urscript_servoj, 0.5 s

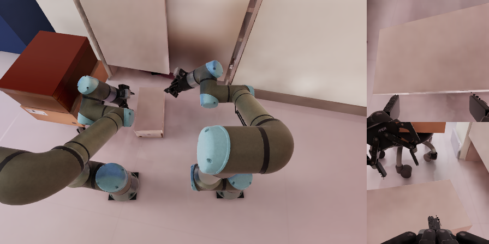R joints 89 -94 126 -136 -46 107, 447 44 217, 18 70 -69, 98 -22 3, 0. L joints 79 -103 140 -151 -108 -100, 413 238 156, 32 -38 -87, -94 1 -34, 88. Camera -189 -9 1041, 48 -3 -88, -2 -100 2
servoj([1.5563, -1.6346, 2.2052, -2.3772, -0.7955, 1.8631]) # right
rq_move(255) # right
servoj([1.3720, -1.7972, 2.4395, -2.6395, -1.8798, -1.7532]) # left
rq_move(0) # left

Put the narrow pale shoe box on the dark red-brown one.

servoj([1.5735, -1.5725, 2.1997, -2.1861, -0.8474, 1.5704]) # right
servoj([1.3657, -1.8016, 2.4442, -2.6431, -1.8750, -1.7655]) # left
